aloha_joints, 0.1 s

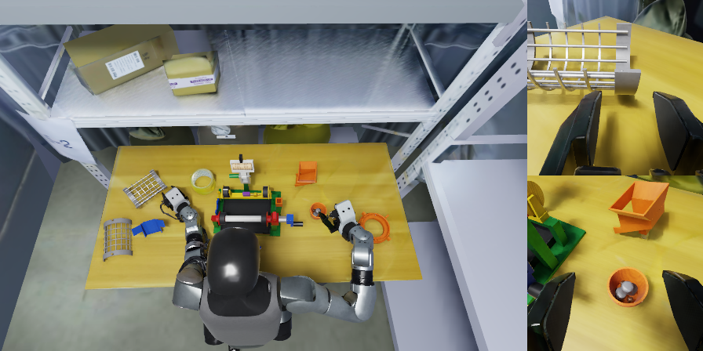R joints 3 -60 -39 -18 48 47 45, 276 -281 177, 76 39 -51, 44 -90 -4, 62. L joints -46 10 27 52 0 -14 26, 405 320 40, 73 65 -19, 67 -75 0, 38. Camera -82 -38 1116, 46 -2 -89, 0 -100 2
[-0.810, 0.168, 0.468, 0.915, 0.002, -0.245, 0.458, 0.46, 0.061, -1.050, -0.675, -0.307, 0.840, 0.824, 0.778, 0.75]

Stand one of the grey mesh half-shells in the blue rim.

[-0.886, 0.218, 0.486, 1.112, 0.003, -0.346, 0.447, 0.46, 0.061, -1.050, -0.675, -0.307, 0.840, 0.824, 0.778, 0.76]
